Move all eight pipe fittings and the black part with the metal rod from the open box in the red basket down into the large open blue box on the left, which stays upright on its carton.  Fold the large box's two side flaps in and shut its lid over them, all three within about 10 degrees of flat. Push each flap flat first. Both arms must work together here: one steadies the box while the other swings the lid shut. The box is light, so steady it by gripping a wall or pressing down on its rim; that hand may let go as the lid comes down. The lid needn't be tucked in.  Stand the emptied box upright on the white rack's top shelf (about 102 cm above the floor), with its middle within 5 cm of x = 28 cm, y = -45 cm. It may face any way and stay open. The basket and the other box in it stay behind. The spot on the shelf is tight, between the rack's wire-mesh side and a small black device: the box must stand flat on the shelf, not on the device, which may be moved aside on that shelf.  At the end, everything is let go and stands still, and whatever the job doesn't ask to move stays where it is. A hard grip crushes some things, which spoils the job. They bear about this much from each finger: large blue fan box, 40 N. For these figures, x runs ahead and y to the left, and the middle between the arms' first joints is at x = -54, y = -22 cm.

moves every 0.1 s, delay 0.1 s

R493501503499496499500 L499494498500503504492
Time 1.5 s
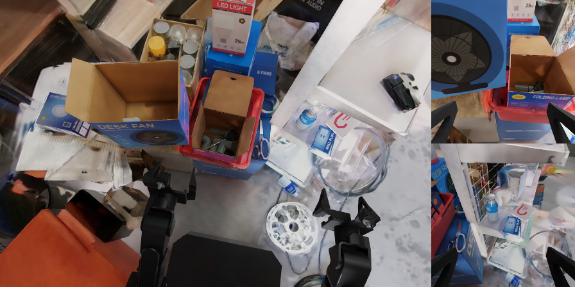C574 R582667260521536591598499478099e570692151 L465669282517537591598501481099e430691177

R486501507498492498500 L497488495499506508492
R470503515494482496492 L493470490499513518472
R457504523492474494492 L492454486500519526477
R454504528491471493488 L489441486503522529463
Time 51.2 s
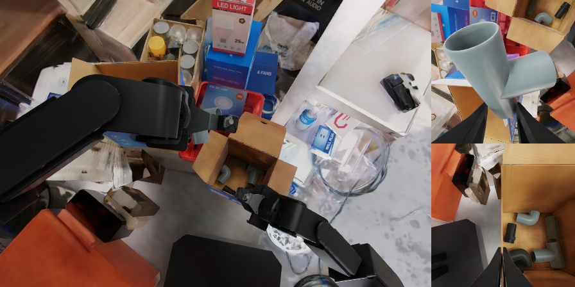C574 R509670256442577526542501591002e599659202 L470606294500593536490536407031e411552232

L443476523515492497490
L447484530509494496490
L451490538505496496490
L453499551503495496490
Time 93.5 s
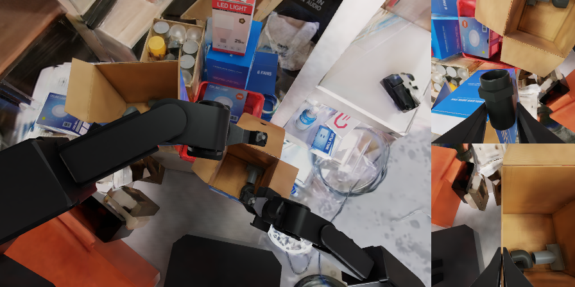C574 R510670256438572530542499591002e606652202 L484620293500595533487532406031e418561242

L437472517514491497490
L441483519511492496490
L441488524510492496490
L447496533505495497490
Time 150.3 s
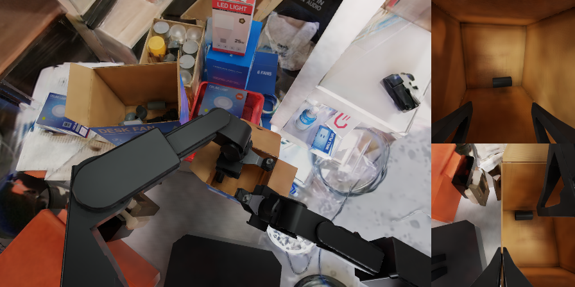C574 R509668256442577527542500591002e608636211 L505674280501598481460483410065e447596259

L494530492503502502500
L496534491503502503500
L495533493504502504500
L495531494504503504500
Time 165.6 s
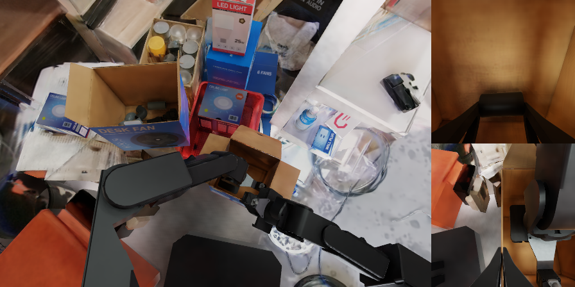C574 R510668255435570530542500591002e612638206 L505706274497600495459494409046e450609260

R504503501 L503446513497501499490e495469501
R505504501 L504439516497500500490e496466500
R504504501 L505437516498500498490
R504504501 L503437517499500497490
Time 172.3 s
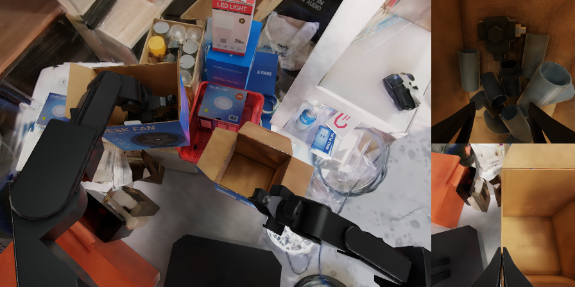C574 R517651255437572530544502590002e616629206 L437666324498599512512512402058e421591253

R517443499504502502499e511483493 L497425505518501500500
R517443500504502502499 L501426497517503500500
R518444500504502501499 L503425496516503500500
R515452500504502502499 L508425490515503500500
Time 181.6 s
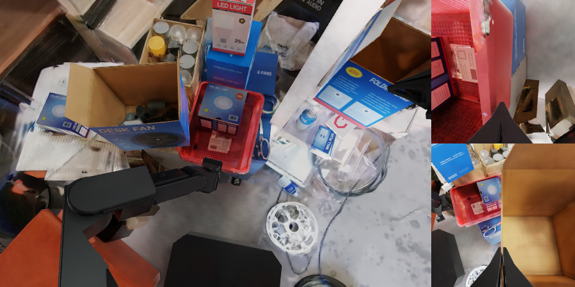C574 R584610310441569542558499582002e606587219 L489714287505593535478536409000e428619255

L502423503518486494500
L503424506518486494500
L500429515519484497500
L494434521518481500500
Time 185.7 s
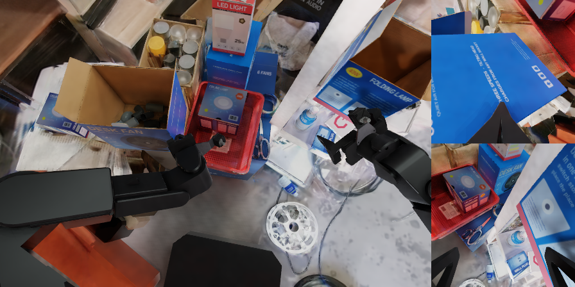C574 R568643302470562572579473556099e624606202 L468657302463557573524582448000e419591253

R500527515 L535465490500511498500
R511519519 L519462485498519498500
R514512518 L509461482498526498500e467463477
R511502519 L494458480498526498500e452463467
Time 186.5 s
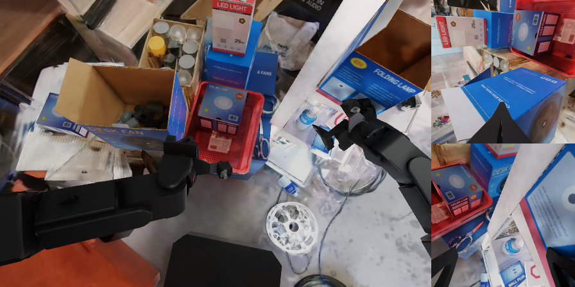C574 R572650314466561571577475559099e618609209 L478629290518563575484577439000e401570238

R517500521 L493489538e498505501
R514501517e491502510 L488497545e502509506
R512501514e492503508 L484499539
R508497511 L471496524
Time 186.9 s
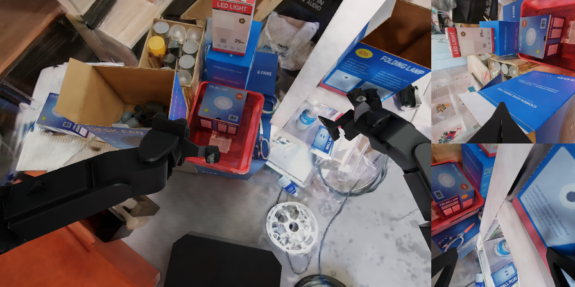C574 R577650320467562572577473558099e615608213 L475625302521563575483578439000e397569234

R505498507 L462495513
R498494500 L456503506
R494491493 L457511506
R484484478 L470524502
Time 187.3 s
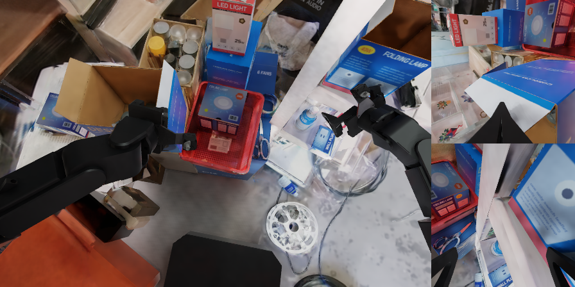C574 R579650322469562572578473556099e615608213 L463624307521562576484579440000e391571230

R475477465501497501500 L480528501e488520497
R468474460503493500500 L490530499e493519502
R461471463506489499500 L494525498
R460470471511482495500 L497512500
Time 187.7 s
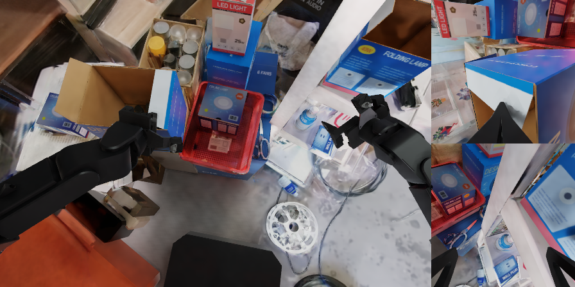C574 R572642309469561573577471558099e621607206 L456632307520562576484578440000e387576228

R464468478515477491500e507498490 L498511499
R469467483516478491500e505496494 L497510499
R469463486517479493500 L497509498
R470467484515479491500 L495500495
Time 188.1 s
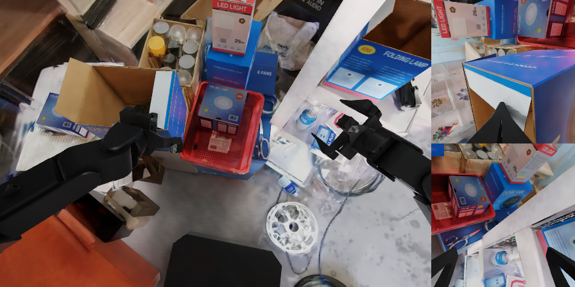C574 R561634303456553572554451568099e623606203 L456633307520562576484578440000e387577228

R471465484516479491500 L494492491
R471465484516478491500 L491479486
R470468483515478491500 L492466484
R469467485516479491500 L496469488
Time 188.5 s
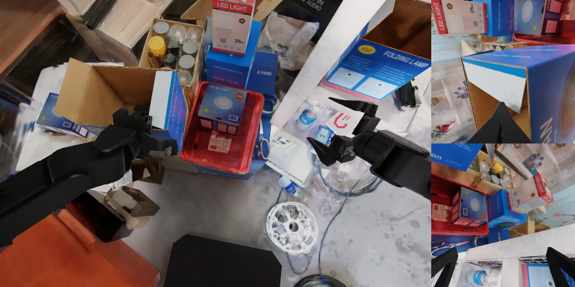C574 R552623299442545568526431568099e623600203 L453629304519564574484576438000e385576225

R466468483516478490500 L498479492
R462469482515477490500 L500494494
R462468482515477491500e491487510 L500496497
R466471483515478491500e490488510 L501498498
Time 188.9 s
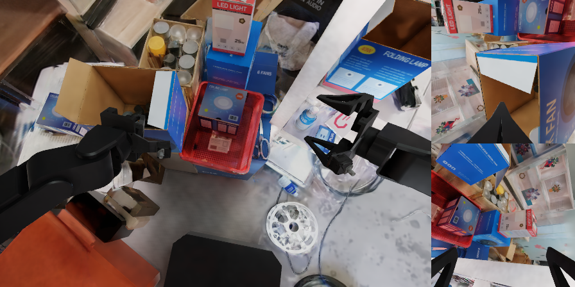C574 R542612294430541558496416554099e621594205 L452622302519563575484577439000e382574221

R466470483514479492500 L500499498
R471470484513482493500 L501498498
R474475486511485494500 L501498498
R482487489507490496500
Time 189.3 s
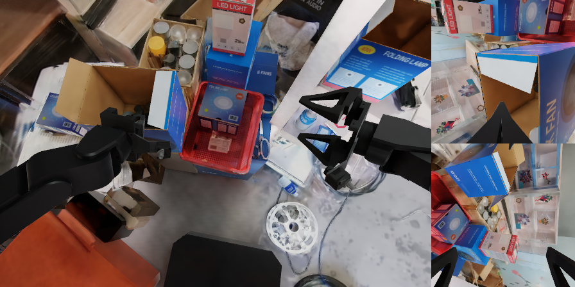C574 R533602290421540547475409534099e618589208 L452622302519563575484578439000e382574221

R485493491504492497500
R489497492502495498500
R491497494501497499500
R493498494
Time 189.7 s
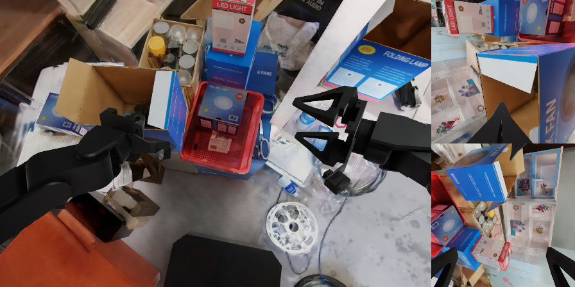C574 R530600288419540543470409528099e617587209 L452622301520563575484578439000e382574221

R493497494
R493497494
R493498494
R493499495
R496500497
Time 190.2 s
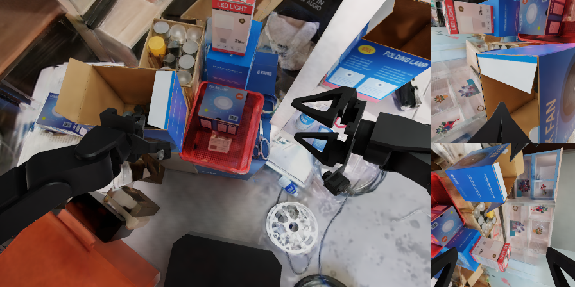C574 R529600288419540543469409527099e617587209 L452622301520563575484578439000e382574221

R498499498
hold
hold
hold
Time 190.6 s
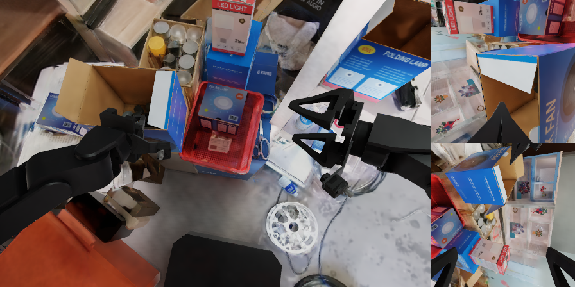C574 R528600287418540542469409527099e617587209 L452622301520563575484578439000e381574220

hold
L491500498
L482500497
L461498495501496500500
L446498492501494500500
L436500491501493500500
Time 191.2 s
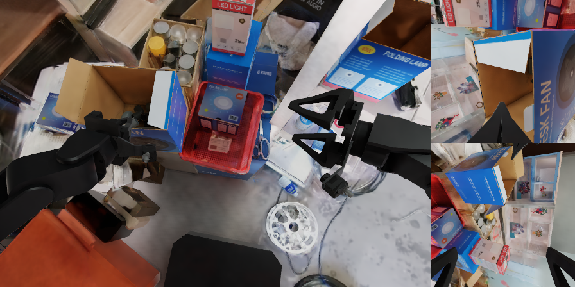C574 R528600287418540542469409527099e617587209 L442622299518563575485578439000e376577214

L433502491501492500500
L433508494500493499500
L431512497500493499500
L428518500499492499500
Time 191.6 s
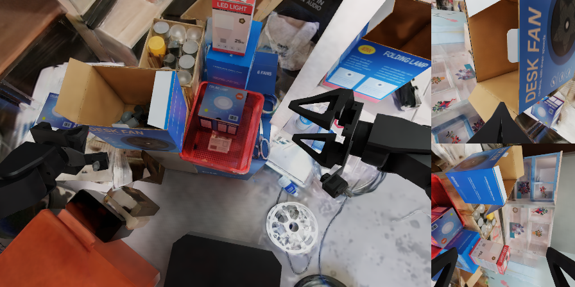C574 R528600287418540542469409527099e617587209 L414623295512562578489579439000e366585196

L430521501499492499500
L453521519499494500500
L475519535498495500500
L500514543496499503500
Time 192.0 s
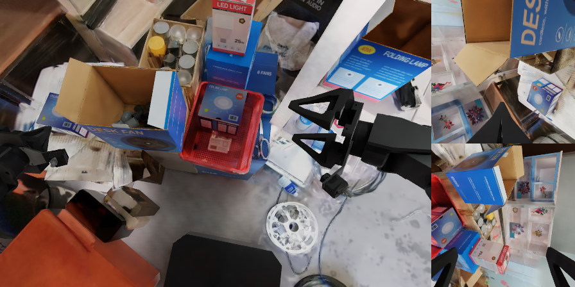C574 R528600287418540542469409527099e617587209 L395628301508560580496580440000e365588192

L512507542497500503500
L518495523
L520489506497499501500
L530488499
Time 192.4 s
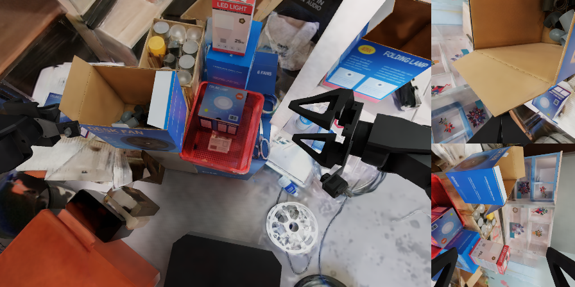C574 R528600287418540542469409527099e617587209 L401627310506564577496577437000e370582204

L538486500
L546501500501504502500
L543513500501504502500
L530527497498503501500
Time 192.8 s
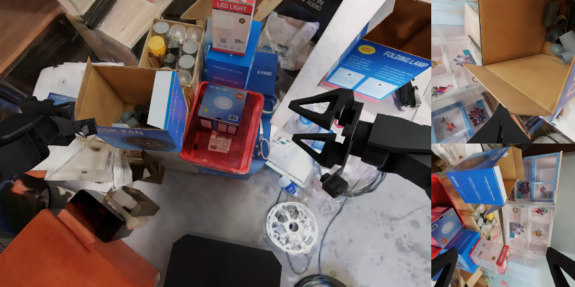C574 R528600287418540542469409527099e617587209 L412623311505560579497580440000e371581207

L520533496496503501500
L510528498497501501500
L507526498497501502500
L506522498497502502500
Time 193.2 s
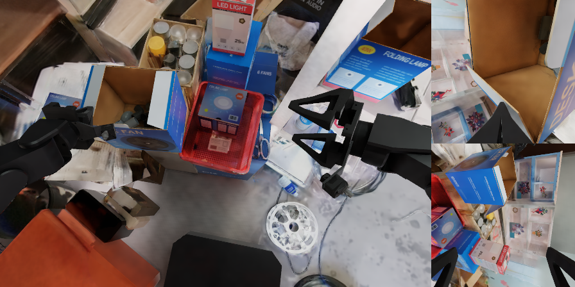C574 R528600287418540542469409527099e617587209 L418630310507560579497580440000e373581210

L505517499498502502500
L504513499498501502500
L504512499497501502500
L506505496497501502500
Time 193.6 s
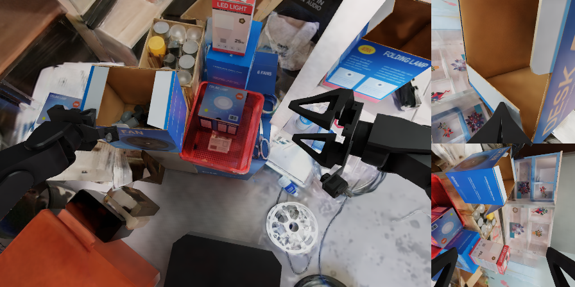C574 R528600287418540542469409527099e617587209 L418632310507561579497580440000e373582210

L506498493e499503499
L512480488e497500494
L517463485
L529471498503493493500
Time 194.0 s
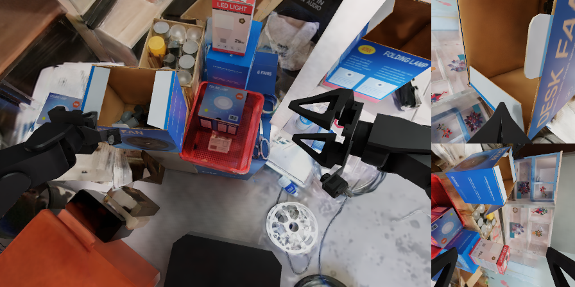C574 R528600287418540542469409527099e617587209 L421627305505565576495576436000e374581212

L542479514505483487500
L554500519501484489500
L562509519500487489500
L558509520500486488500
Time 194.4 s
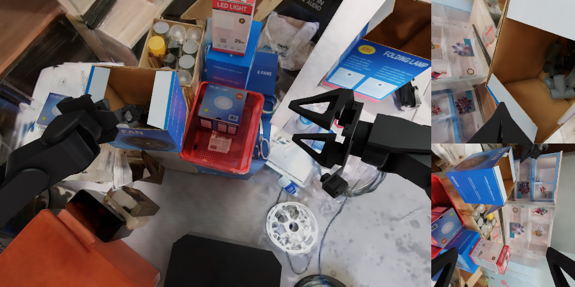C574 R528600287418540542469409527099e617587209 L434619311496559581526579444000e380579219

L555508521500485488500
L558508525501483487500
L557509529501481486500
L552515529502480484500
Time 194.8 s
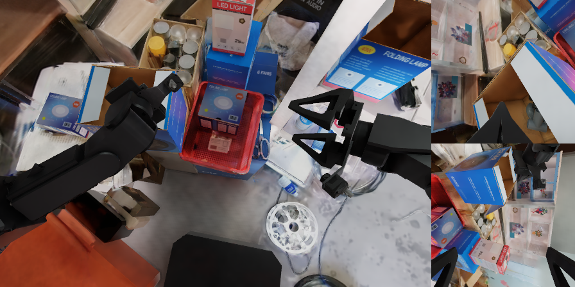C574 R528600287418540542469409527099e617587209 L455619320487558580555572458000e397580238

L544517530505479483500
L537524532507478482500
L535526534509476481500
L536530535509475479500e572532526
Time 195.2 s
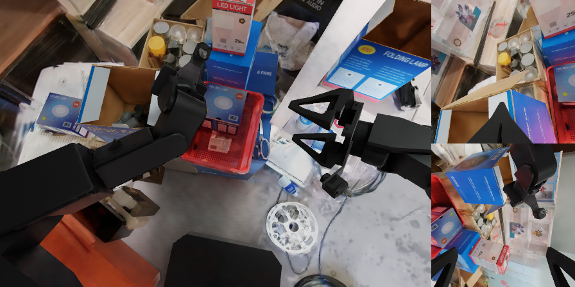C574 R528600287418540542469409527099e617587209 L471622331477555580583554487000e420587252

L537530536510474479500e578535520
L526531530511474481500
L516538523511474481500
L500543512512478491500
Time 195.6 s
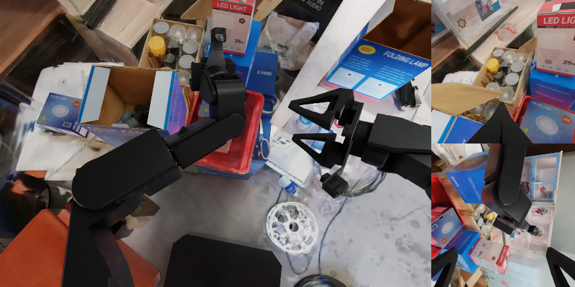C574 R528600287418540542469409527099e617587209 L485630344466548581594524525000e447601259

L489544505514482499500
L488540498514487503500
L488541493511488501500
L491536492509490501500
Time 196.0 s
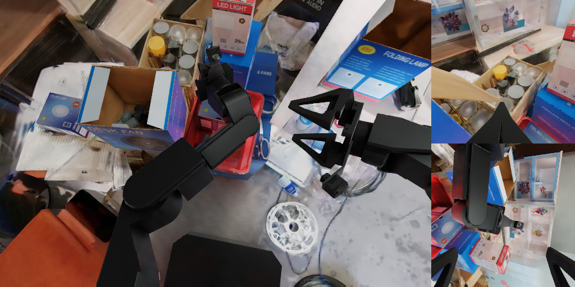C574 R528600287418540542469409527099e617587209 L481641347449529581586511550000e459618258

L492535491508491500500
L493532491507492501500
L493534491505492500500
L495529492504494501500
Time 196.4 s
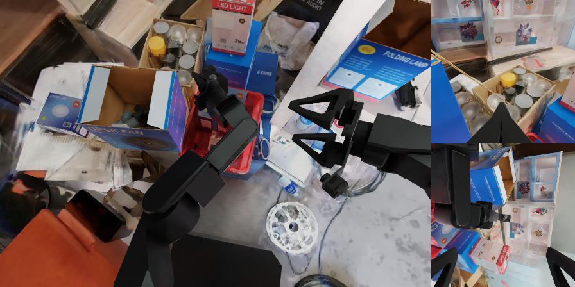C574 R528600287418540542469409527099e617587209 L476648345439514578579503561000e464631254

L497529492502495499500
L499523493501497500500
L501521493498497499500
L504515495
